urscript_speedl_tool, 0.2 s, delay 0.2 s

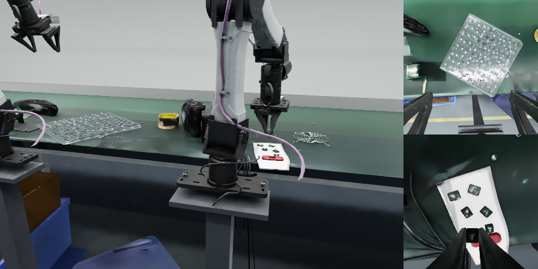R 203 266 838, 7 99 13, 91 -1 -41, 14. L -524 37 1013, 13 89 44, 97 -2 -26, 90. Camera 337, 0 32 95, 100 0 0

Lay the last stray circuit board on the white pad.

speedl(in_tool([-0.069, -0.007, 0.035, 0.03, 0.00, -0.18]), a=5) # right
rq_move(255) # right
speedl(in_tool([0.000, 0.000, 0.000, 0.00, 0.00, 0.00]), a=5) # left
rq_move(0) # left
